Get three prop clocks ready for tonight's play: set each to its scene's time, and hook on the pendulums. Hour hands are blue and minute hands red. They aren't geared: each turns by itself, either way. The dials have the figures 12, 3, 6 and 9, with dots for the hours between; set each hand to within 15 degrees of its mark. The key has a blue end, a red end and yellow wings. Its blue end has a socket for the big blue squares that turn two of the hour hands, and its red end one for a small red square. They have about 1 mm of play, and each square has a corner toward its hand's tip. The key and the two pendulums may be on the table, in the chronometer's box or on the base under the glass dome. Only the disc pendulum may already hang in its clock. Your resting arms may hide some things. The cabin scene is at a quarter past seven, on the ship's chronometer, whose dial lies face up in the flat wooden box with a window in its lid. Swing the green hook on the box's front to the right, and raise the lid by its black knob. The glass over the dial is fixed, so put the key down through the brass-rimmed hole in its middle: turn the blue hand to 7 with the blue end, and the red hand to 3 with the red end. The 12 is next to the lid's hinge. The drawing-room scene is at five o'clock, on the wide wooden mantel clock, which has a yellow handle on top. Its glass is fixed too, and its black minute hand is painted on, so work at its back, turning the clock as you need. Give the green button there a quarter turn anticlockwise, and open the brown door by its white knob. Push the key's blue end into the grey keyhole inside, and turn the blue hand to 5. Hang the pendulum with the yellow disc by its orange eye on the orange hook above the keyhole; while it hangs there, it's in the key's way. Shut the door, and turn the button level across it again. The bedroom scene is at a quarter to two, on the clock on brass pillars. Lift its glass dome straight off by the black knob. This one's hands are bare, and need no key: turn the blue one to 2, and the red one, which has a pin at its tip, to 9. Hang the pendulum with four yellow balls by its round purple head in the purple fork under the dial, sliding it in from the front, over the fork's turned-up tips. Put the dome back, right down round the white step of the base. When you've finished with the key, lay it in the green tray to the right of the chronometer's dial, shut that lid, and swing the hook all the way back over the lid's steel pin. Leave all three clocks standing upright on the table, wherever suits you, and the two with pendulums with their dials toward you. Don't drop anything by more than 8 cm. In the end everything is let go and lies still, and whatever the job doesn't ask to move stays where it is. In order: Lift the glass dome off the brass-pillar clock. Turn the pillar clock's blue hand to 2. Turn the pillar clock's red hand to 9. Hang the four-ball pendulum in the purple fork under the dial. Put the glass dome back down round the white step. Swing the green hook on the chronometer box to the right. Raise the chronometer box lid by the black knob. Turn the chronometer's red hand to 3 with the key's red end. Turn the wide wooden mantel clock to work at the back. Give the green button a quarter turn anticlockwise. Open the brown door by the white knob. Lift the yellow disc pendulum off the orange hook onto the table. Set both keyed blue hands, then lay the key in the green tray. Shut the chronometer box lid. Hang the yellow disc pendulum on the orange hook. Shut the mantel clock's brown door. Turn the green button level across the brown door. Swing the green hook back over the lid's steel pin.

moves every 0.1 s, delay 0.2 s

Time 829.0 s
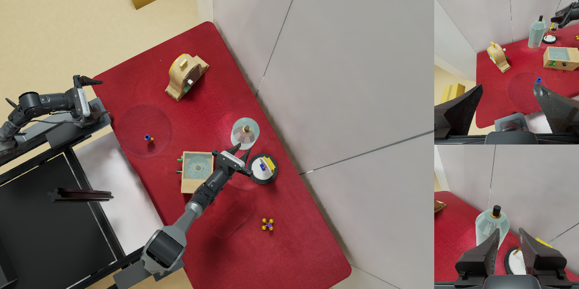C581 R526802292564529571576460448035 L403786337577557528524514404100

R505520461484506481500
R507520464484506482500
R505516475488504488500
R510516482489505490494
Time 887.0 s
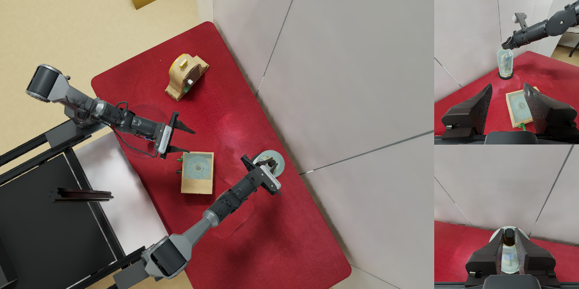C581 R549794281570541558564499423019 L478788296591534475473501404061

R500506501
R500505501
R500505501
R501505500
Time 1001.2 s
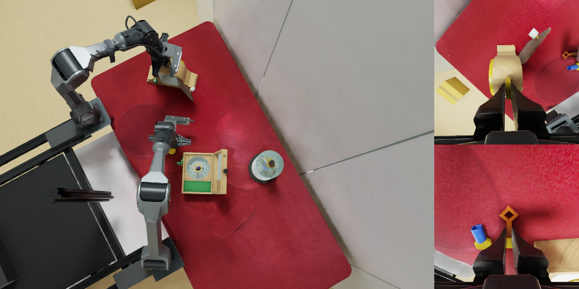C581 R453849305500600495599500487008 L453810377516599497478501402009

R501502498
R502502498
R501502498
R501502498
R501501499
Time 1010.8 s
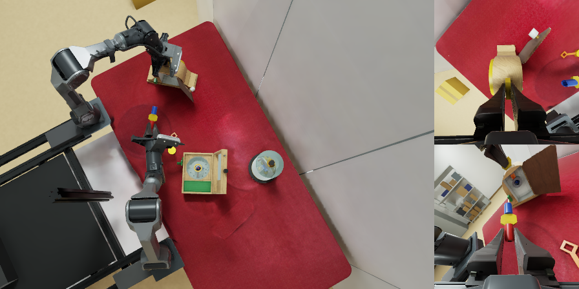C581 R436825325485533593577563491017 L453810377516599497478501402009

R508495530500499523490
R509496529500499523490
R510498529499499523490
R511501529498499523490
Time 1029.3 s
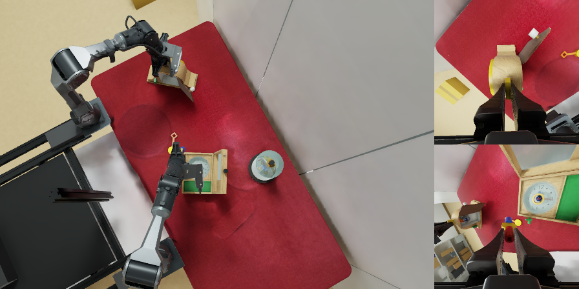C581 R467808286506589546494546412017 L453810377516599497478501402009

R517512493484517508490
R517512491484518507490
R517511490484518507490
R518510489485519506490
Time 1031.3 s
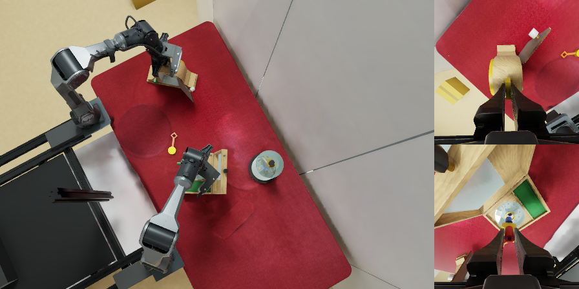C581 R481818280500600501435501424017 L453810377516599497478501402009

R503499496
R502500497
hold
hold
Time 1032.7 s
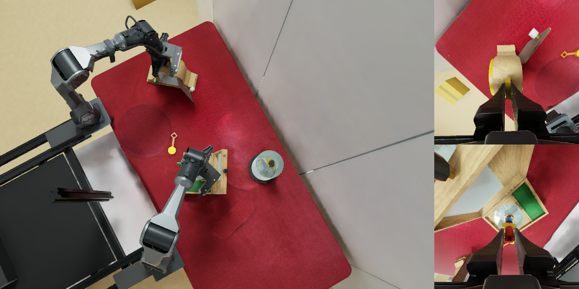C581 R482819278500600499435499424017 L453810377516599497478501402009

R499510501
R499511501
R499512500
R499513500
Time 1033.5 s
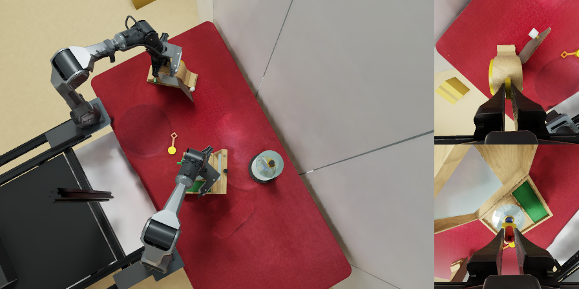C581 R481824279500600499436499424017 L453810377516599497478501402009

R499509500
R500506500
R500503500
R500503500
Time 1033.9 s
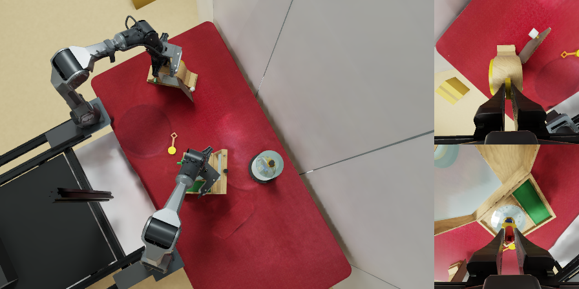C581 R481826279500600499436499423017 L453810377516599497478501402009

R499503500
R500503500
R499502500
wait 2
R497501501499495500507
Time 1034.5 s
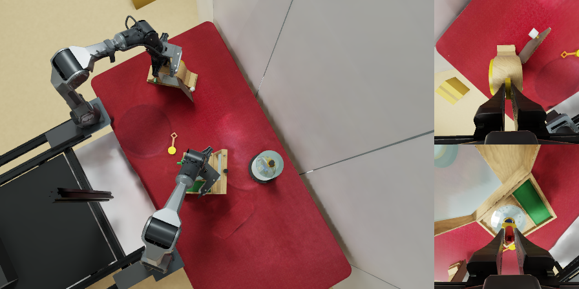C581 R481827279500600499436499423017 L453810377516599497478501402009

R495500503499490500500
R495500503499490499500
R496500503500471499500
R497500503500453499500
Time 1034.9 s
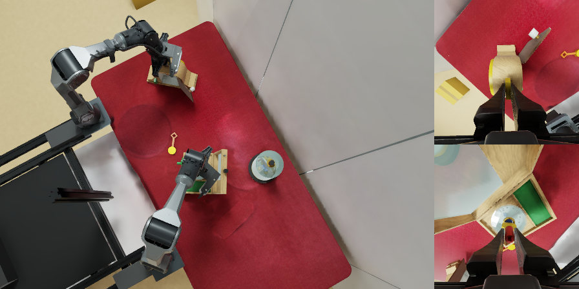C581 R481827279500600499439499421018 L453810377516599497478501402009

R497500503499438499500
R496500502499433499500
R496500502499432500500
R496500501499431500500
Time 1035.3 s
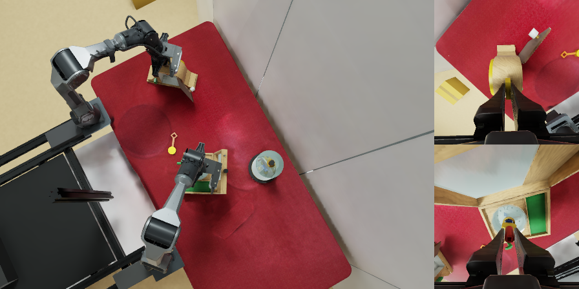C581 R481827279502600500493500400018 L453810377516599497478501402009

R497500500499432500500
R497500500499432500500
R497500499498432499500
R497500499498432499500
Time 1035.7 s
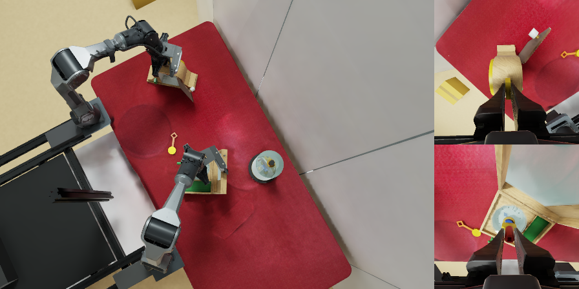C581 R481827280502600501557500418018 L453810377516599497478501402009

R497500498498433499500
R498500497498432499500
R498500497498432499500
R499500497498432499500
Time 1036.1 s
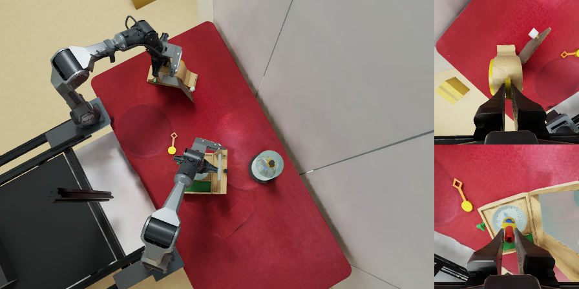C581 R480827281502600502599498488018 L453810377516599497478501402009

R499500497499454500500
R500500497499476500500
R501500497499493500500
R501500497
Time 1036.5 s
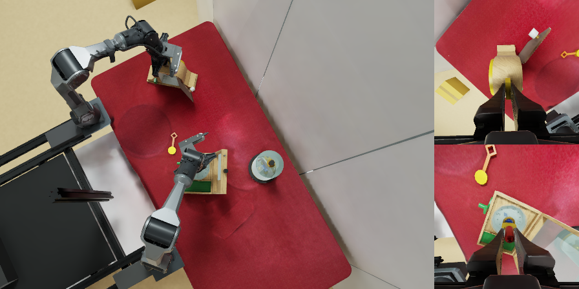C581 R480827281501600502589498545018 L453810377516599497478501402009

R501500497
R501500498
R501500498
R501500498
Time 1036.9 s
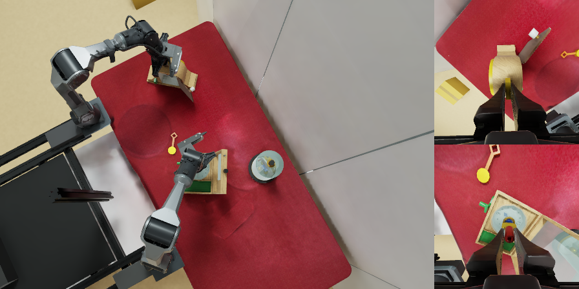C581 R480827281501600502589498546018 L453810377516599497478501402009

R501500498
R501500498
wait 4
R500499500500504500490
R499497501500508500490
R499494501500507500490
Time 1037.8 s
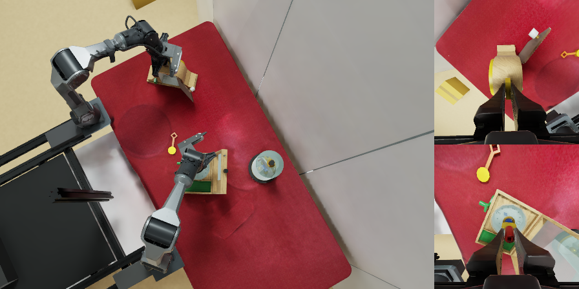C581 R480827281501600502589499546017 L453810377516599497478501402009

R500490501501505500490
R500488501
R499486501
R499483501
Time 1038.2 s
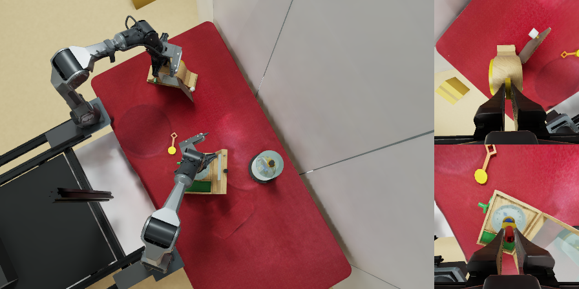C581 R480827281501600502591499541017 L453810377516599497478501402009

R499480501
R499479501
R499479502
R499476501501505499490
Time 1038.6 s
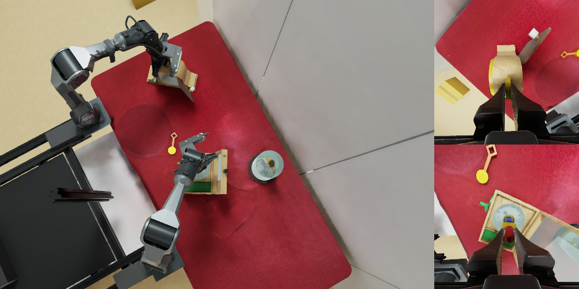C581 R480824280501600501592499540017 L453810377516599497478501402009

R500473499502509499490
R500477498502515498490
R501482500504520497490
R502486502505523496490
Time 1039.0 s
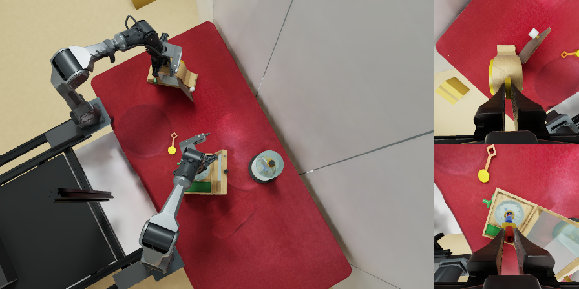C581 R480818277501600499594500533017 L453810377516599497478501402009

R501489501506524496490
R500491500506524496490
R500491501506524496490
R501490502507523496490
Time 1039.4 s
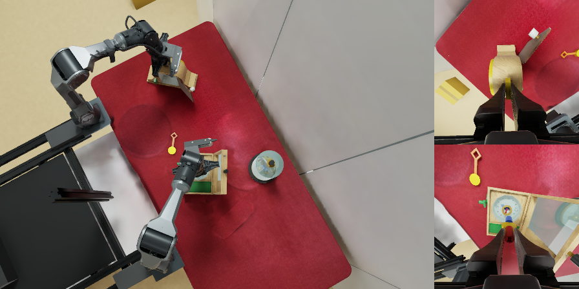C581 R482816275504600498599496511017 L453810377516599497478501402009

R501490503508523496490
R501491503508523496490
R501491503508524496490
R501491503508523496490
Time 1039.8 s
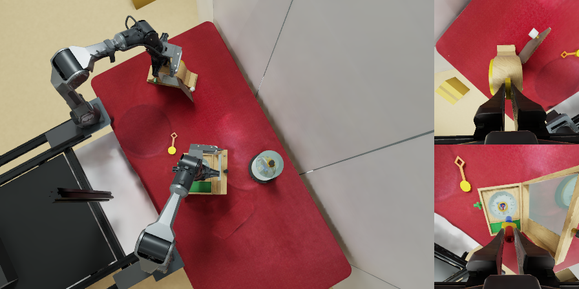C581 R483815272508600498599492485017 L453810377516599497478501402009

R501491503509523496490
R501491503509523496490
R501491503509523496490
R501493503509523496490
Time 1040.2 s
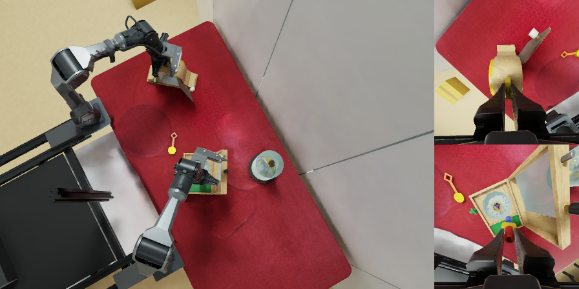C581 R484814269512599499589489456017 L453810377516599497478501402009

R500495503509523496490
R500496503508523497490
R500496504508523497490
R500497504508523497490
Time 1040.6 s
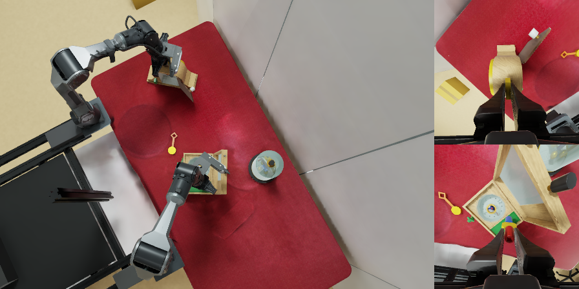C581 R485814266515599498576487436017 L453810377516599497478501402009

R500497503509523497490
R500497503509522496490
R501497503509522496490
R501497503509522496490
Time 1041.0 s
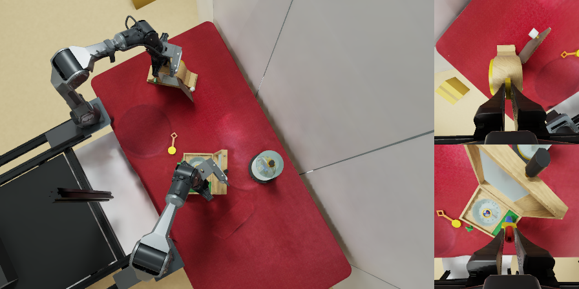C581 R486815264518598497556487418017 L453810377516599497478501402009

R501497503509522497490
R500497503509523497490
R500497503509523497490
R501498502509523496490
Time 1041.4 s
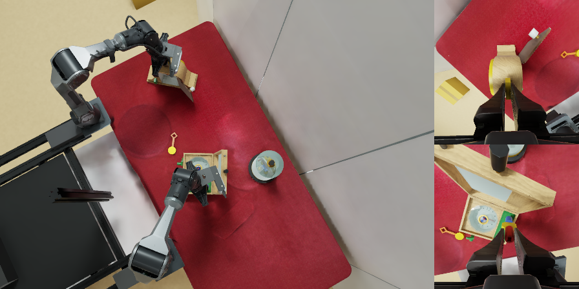C581 R486816261521598496530489405017 L453810377516599497478501402009

R501498502510522496490
R500499504509517497490
R500501507507511497490
R500503508506507498490
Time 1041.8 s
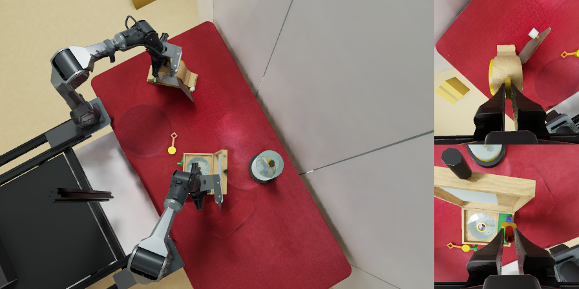C581 R487817258523597494505493400017 L453810377516599497478501402009

R500504508505506498490
R499504508505505499490
R498502508504503499490
R498501509504500499490
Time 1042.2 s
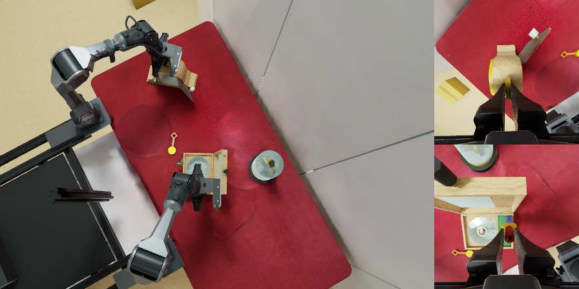C581 R487818258524597495498495400017 L453810377516599497478501402009

R498500509503499499490
R498499509503499500490
R498499509503499500490
R498499510504499500490
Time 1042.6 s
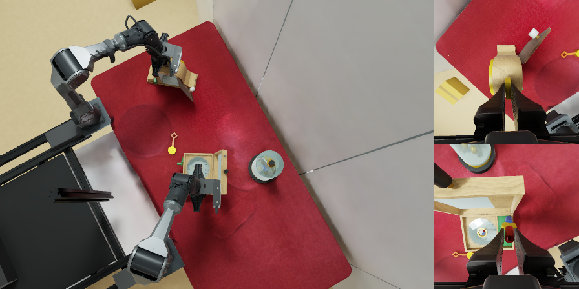C581 R488819258525597495496496400017 L453810377516599497478501402009

R498499509503500500490
R498499507
R498499504
R499498503
R499499502
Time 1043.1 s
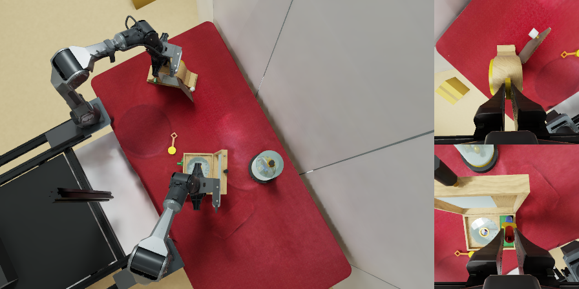C581 R487819259525597497497497400017 L453810377516599497478501402009

hold
hold
hold
hold
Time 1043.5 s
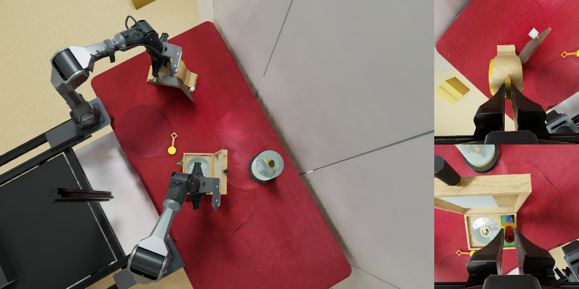C581 R487819260525597497496498400017 L453810377516599497478501402009

R499503501500500500509
R498506502
R497508502
R497510501
R489509500500499500500
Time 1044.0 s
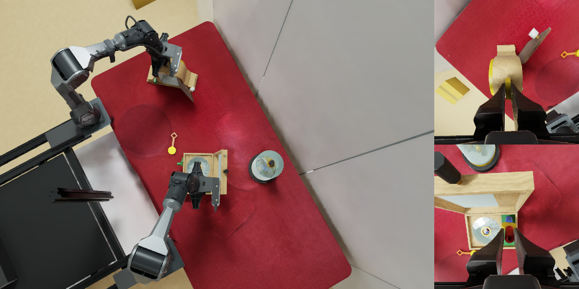C581 R487819261525597498496499400018 L453810377516599497478501402009

R482509499
R478512497
R477515497
R478519496
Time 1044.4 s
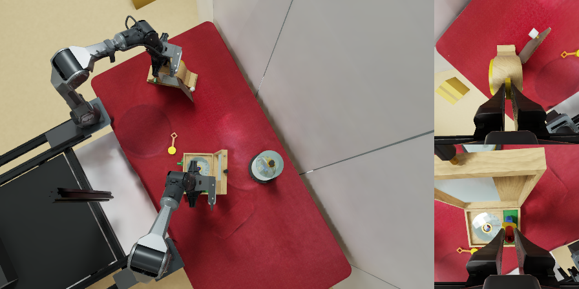C581 R482822262525597499496500400018 L453810377516599497478501402009

R479523496
R485526497
R490527497
R495523497
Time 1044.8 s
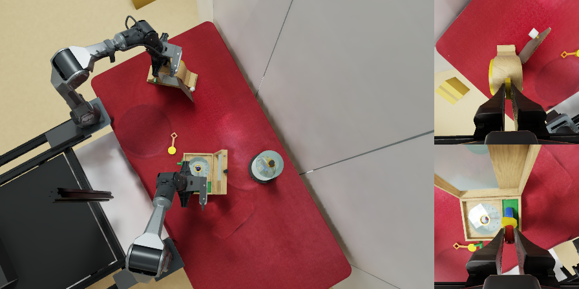C581 R475825262524597499496500400018 L453810377516599497478501402009

R498519495
R499516494497499499500
R499515494497499499500
R499513494497499499500
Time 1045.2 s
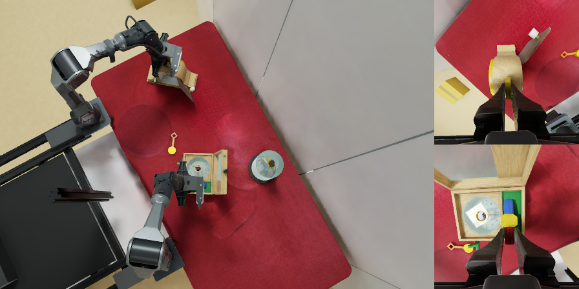C581 R473832263524597500496501400018 L453810377516599497478501402009

R500513493
R500513492497499500500
R500513492497499500500
R499512492497499500500
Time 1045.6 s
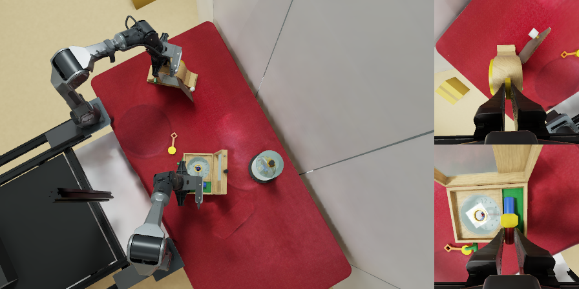C581 R472834263524597500496501400018 L453810377516599497478501402009

R500510492497499499500
R500510491497499499500
R500510491497499500500
R500508491497499500500
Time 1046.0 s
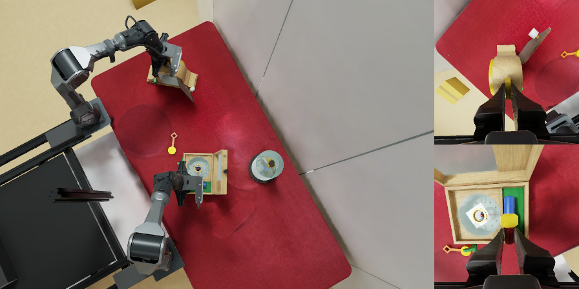C581 R472835264525597500496502400018 L453810377516599497478501402009

R500506491497499500500
R500506491497499500500
R500505492497500500500
R500504493
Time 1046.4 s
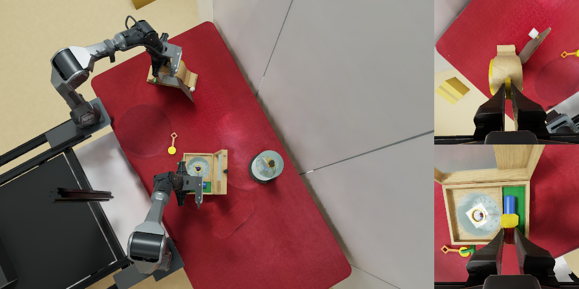C581 R472837263525597501497502400018 L453810377516599497478501402009

R500503494
R500503494
R501499495
R502495496
R504496494
R505497492498501500500
R505498493
R505501493
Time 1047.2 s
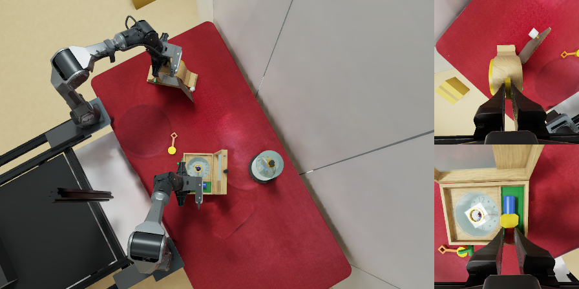C581 R472837263525597500498501400018 L453810377516599497478501402009

R504500494
R504500494
R504500494
R504500494
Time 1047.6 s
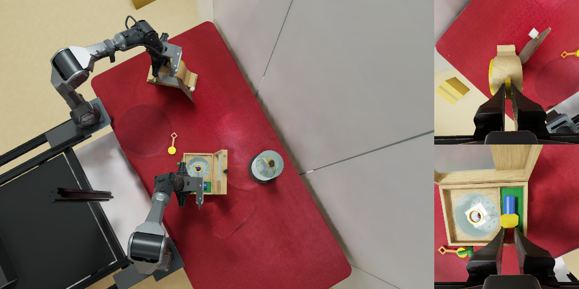C581 R472837262525597500497501400018 L453810377516599497478501402009

R504500494
R504500494
R504500494
R504500494
R503498495498501500506
R502495496499500500500
R502495496499500500514
R502494496499501500510
R502494497
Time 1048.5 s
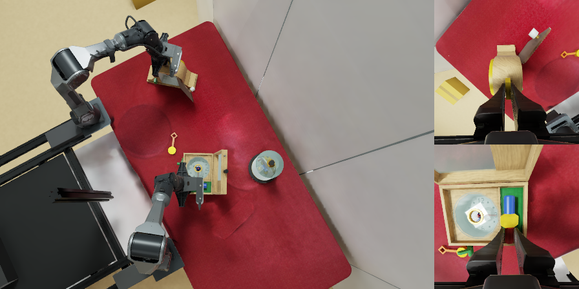C581 R472837262525597500498500400023 L453810377516599497478501402009

R502493501
R501482502
R501470503
R504459505502498498500
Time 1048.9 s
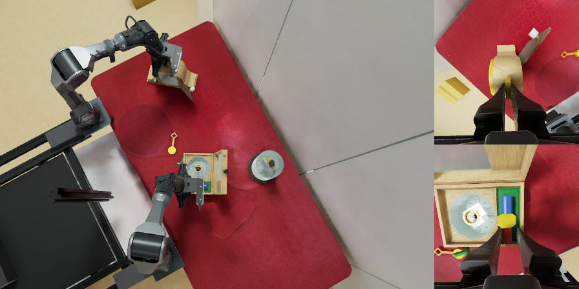C581 R473837260525597498497498400028 L453810377516599497478501402009

R507453508502495497500
R513448509502492495508
R517445509502490493508
R519444509502489493510
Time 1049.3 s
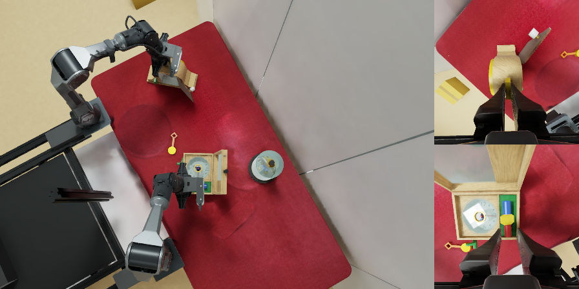C581 R474826261526596498499498400030 L453810377516599497478501402009

R520444508502488492507
R515460506501491494500
R510476503501495496500
R506487502502498497500
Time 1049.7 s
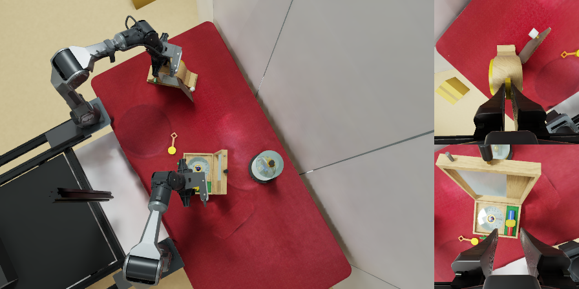C581 R479811263532595502511498401041 L453810377516599497478501402009

R504490503502499498500
R504490503503499498500
R504490503503500498500
R504492503
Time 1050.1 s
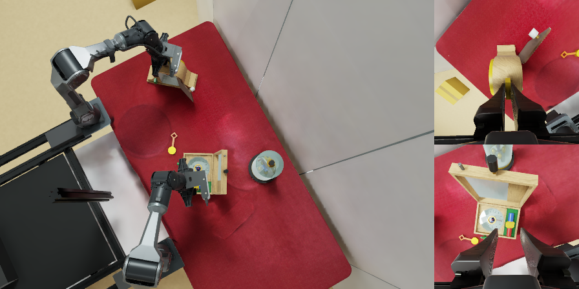C581 R480809263533594502514497401042 L453810377516599497478501402009

R503495503
R501497501
hold
hold
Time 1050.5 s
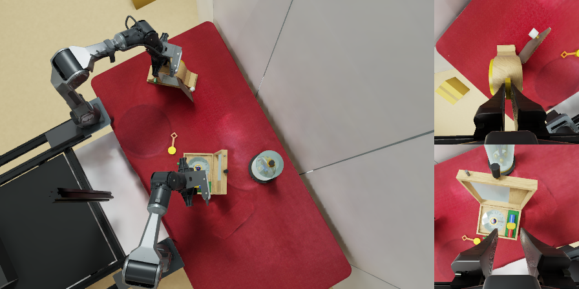C581 R481807264535594504514499401042 L453810377516599497478501402009

hold
hold
R515499500499502500490
R530498500499505499490
R528500499498504499494
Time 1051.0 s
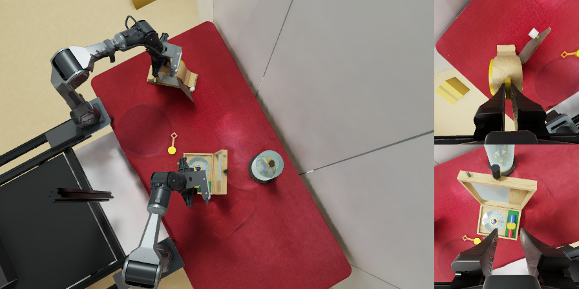C581 R482806264535594504513500401037 L453810377516599497478501402009

R530501499498504500489
R534500499498505500489
R529501499498504500495
R530501499498504500489
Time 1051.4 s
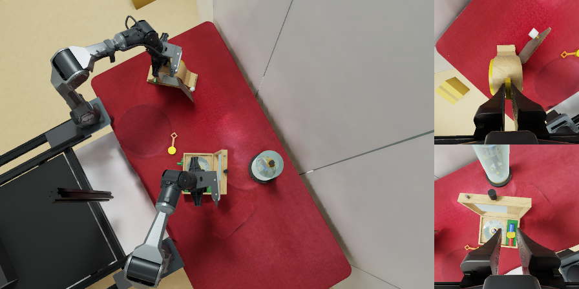C581 R491804264536593502507500400024 L453810377516599497478501402009

R534500499498505500489
R528501499498504500494
R528506499498503500495
R530510499499503500500
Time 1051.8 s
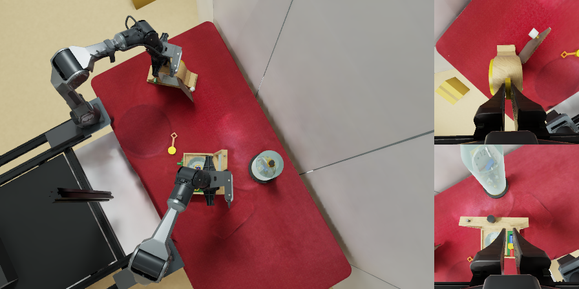C581 R504802264538593500499500400011 L453810377516599497478501402009

R528523500
R523534501
R518542504
R516547502
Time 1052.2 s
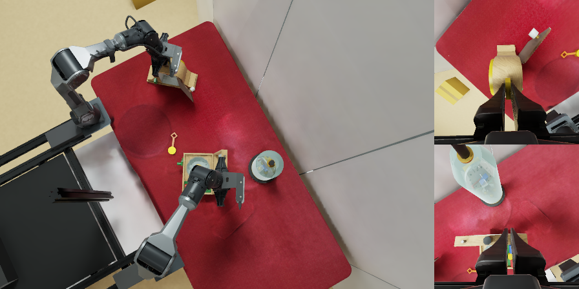C581 R512806263538593497495499400004 L453810377516599497478501402009

R510534501
R505521501
R488501502
R474490503
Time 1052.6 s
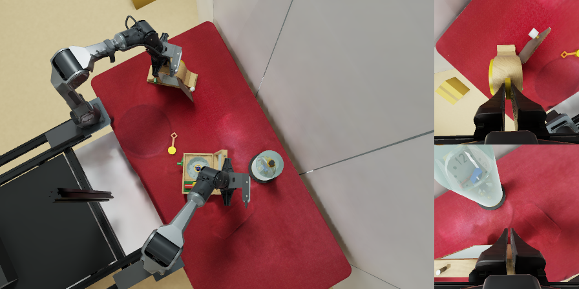C581 R517816263538593497496498400004 L453810377516599497478501402009

R464486502
R458487501500500502500
R454494500499500504500
R452500499498500505500
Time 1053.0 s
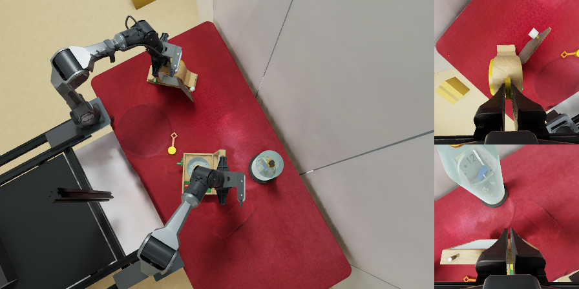C581 R511812264540592499496500400003 L453810377516599497478501402009

R450506499498500505500
R449510499499500505500
R450515500499500505500
R451519500499501505500
